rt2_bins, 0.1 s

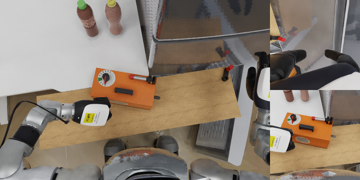R 317 -362 280, 80 -4 -60, 60 0 80, 40, tips -19 95 190, -20 149 198, -18 100 111, -38 101 108, -57 106 101. L 231 149 81, 31 -13 -94, -34 -94 2, 23, tips 10 102 189, 12 141 194, 12 102 112, 31 108 109, 50 113 101. Camera 117 22 891, 21 -1 -98, -5 -100 0

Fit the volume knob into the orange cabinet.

0 128 128 128 128 128 128 139 128 128 128 128 128 128 128 128 128 128 128 128 128 128 128 128 128 128 128 128 128 255 128 128 128 128 128 128 128 128 128 128 128 128 128 128 128
